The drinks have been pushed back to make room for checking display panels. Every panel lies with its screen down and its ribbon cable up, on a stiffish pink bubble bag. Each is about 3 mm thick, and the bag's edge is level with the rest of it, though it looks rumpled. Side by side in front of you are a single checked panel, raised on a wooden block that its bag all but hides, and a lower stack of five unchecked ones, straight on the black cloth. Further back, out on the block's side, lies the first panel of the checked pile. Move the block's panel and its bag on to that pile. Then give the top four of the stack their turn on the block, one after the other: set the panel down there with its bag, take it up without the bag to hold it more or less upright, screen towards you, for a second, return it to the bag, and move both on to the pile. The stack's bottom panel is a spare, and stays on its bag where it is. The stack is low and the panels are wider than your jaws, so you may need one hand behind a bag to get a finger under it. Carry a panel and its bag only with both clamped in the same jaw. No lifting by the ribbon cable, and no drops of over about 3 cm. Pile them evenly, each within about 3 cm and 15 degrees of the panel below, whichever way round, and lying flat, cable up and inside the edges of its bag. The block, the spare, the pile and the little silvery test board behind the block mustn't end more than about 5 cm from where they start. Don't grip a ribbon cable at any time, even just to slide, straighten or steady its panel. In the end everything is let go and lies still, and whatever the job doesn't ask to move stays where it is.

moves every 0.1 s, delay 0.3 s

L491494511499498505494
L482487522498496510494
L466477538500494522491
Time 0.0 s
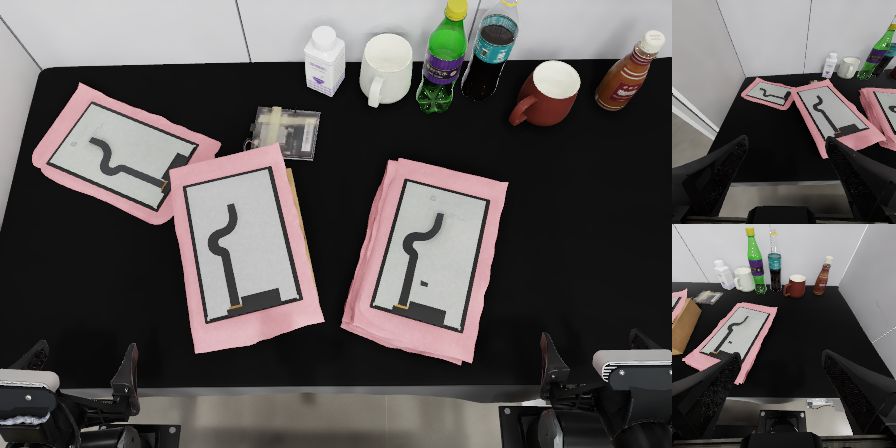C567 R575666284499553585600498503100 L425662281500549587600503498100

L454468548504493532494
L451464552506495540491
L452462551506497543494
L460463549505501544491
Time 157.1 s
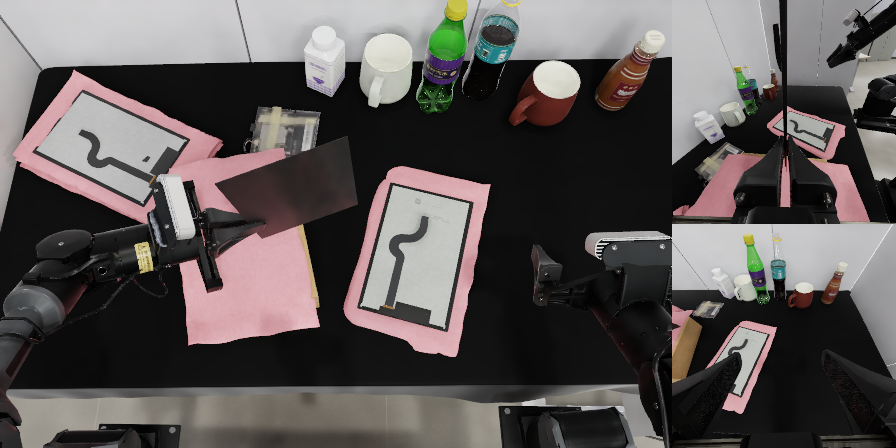C567 R573658309495560580600502505100 L475665322590527534533509406003

hold
L496500504507501503497
L493501507514502506497
L487502512525502511497
L482502515532503514497
L478503518537504517497
L477504518538504519497
L477506517537505520497
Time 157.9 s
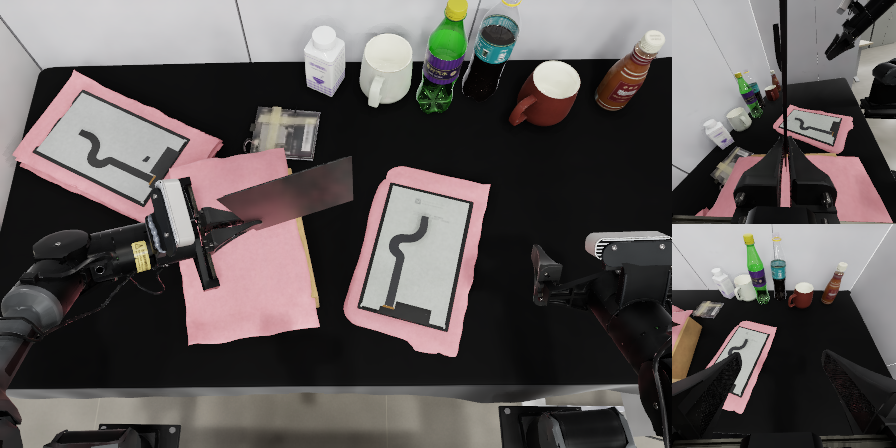C567 R573658309495560580600502505100 L472665324589527538528532410003

L476507516536505521497
L475508516536505522497
L474509516535505523497
L474511516534506524497
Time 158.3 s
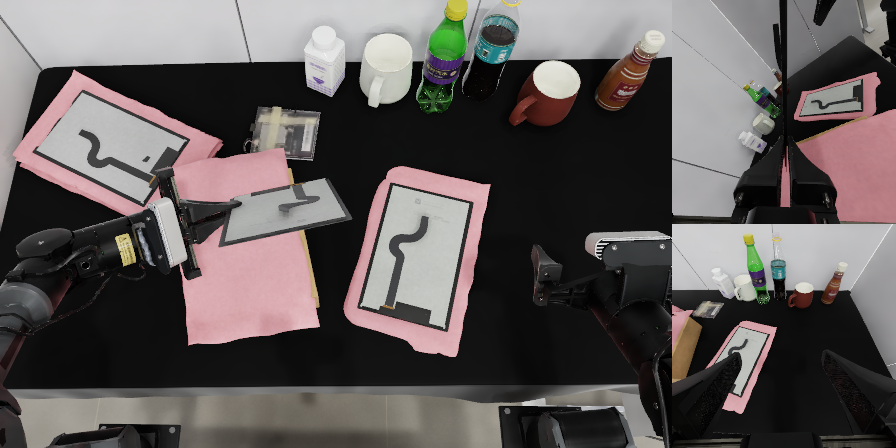C567 R573658309495560580600502505100 L466666328585529544515567428003

L473513516534506525497
L472516514531506525497
L472519513528506524497
L477525509519506519497
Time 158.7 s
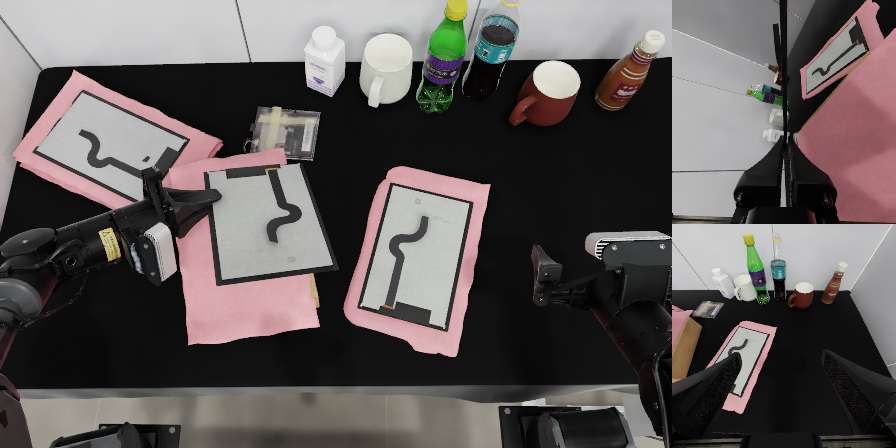C567 R573658309495560580600502505100 L457670333579532552486592464003

L482529506511505514497
L490526503504503508497
L495522501500502503497
L497518499498501502515
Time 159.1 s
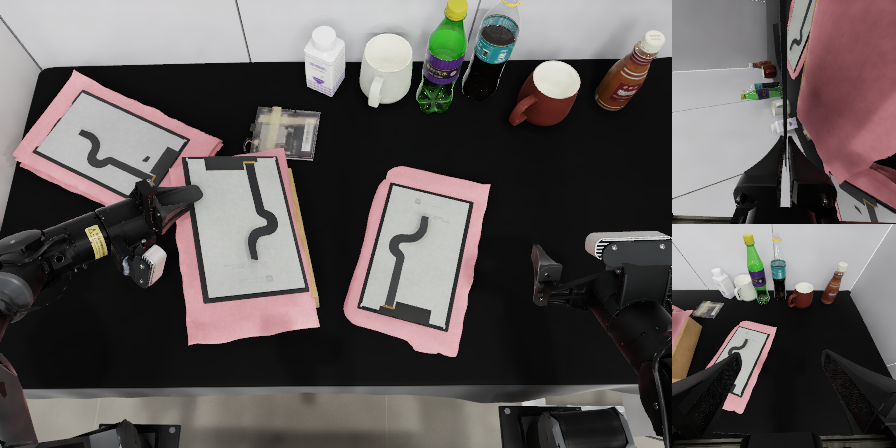C567 R573658309495560580600502505100 L450675336575536555464593488003

L496516498498500502515
L496517498497499504527
L496520498497499507518
L496523498496499508515
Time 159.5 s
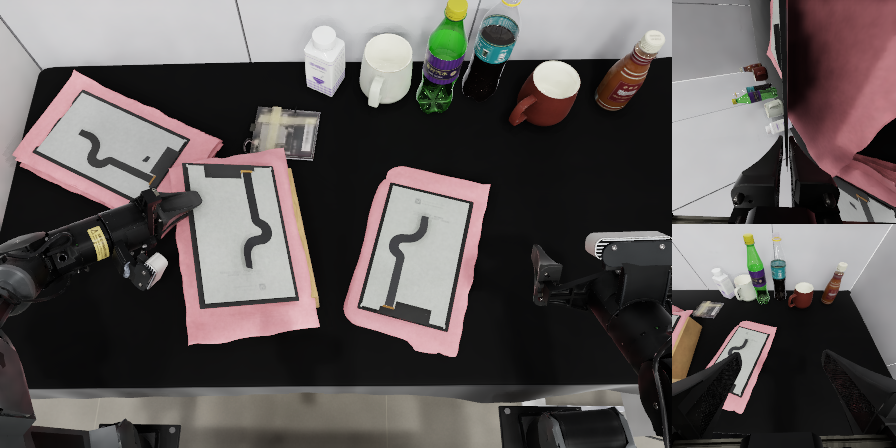C567 R573658309495560580600502505100 L448682336574539554459591492016

L497524498496500509507
L497517497497500506513
L496510496498501504511
L493506495498501502506
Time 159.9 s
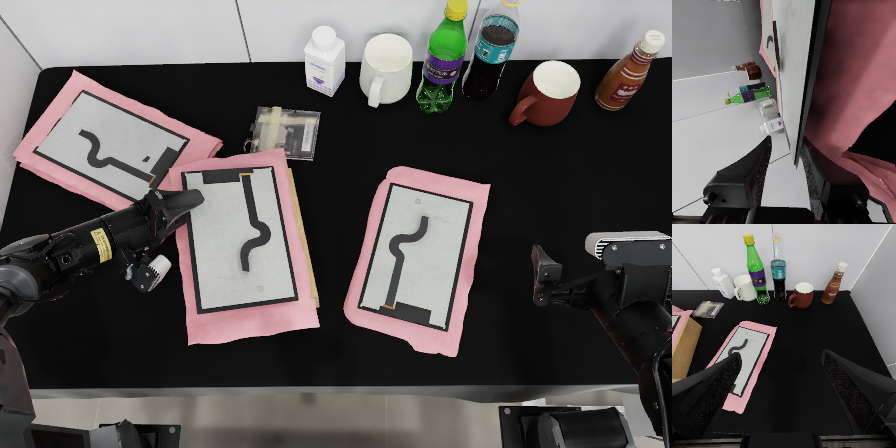C567 R573658309495560580600502505100 L447686337571544555453588490039

L489506495498501502500
L481505493
L475504492498501500500
L474506492502495502500
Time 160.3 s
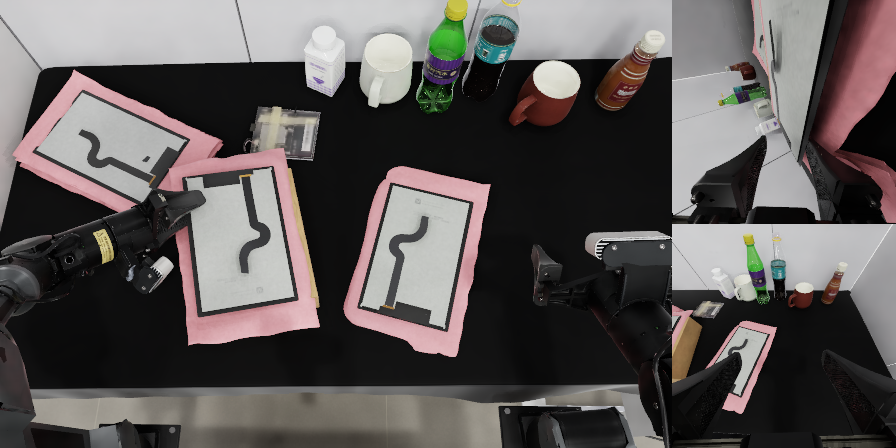C567 R573658309495560580600502505100 L445687336570546555451587489049

L475509492505490504500
L484517493504491504500
L490521496502494503500
L495517498500498502500
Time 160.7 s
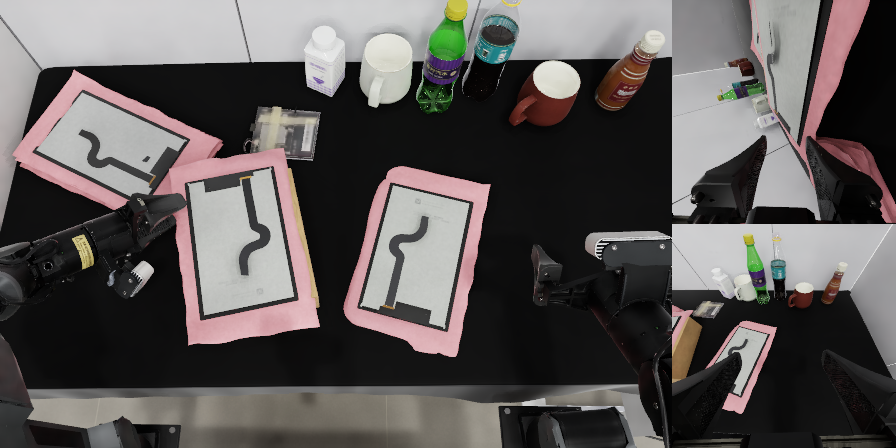C567 R573658309495560580600502505100 L438688335567545559452587489049

L496514497
L497510497
L498509496497499501500
L498509496497499501500
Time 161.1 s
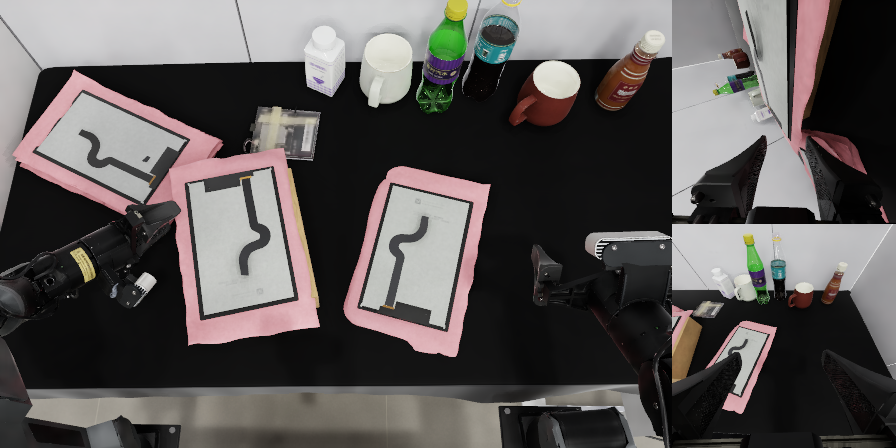C567 R573658309495560580600502505100 L436691334563543564450586491049

L498509496497500501500
L498507497
L499505498
L500503498
